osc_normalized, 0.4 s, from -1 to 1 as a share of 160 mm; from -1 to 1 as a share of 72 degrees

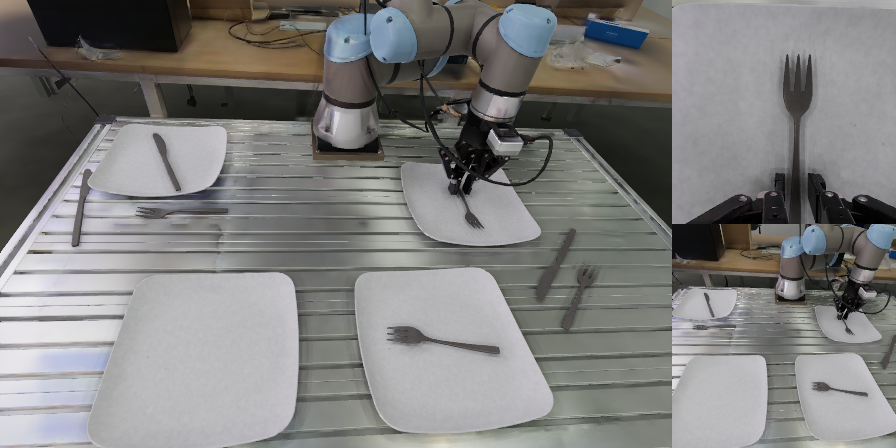R 187 218 23, 0 0 -100, 4 -100 0, 23. Camera 748 -104 483, -70 10 -71, 6 100 7

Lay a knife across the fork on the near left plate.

[-0.063, 0.058, 0.240, -0.002, -0.004, 0.075, 0.49]
